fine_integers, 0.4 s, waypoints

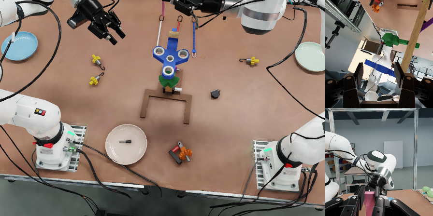R 343 50 593, 8 100 -1, 99 -8 -8, 22. L 292 221 427, -51 -71 -48, 86 -35 -38, 56. Camera -283 21 1153, 39 2 -92, 8 -100 1
34268,4982,59299,-13095,-11175,-12055,2185,29208,22094,42715,19189,16113,-14300,5641

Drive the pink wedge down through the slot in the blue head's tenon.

34185,1577,55878,-13264,-11501,-11719,3,29207,22094,42714,19200,16120,-14305,5624
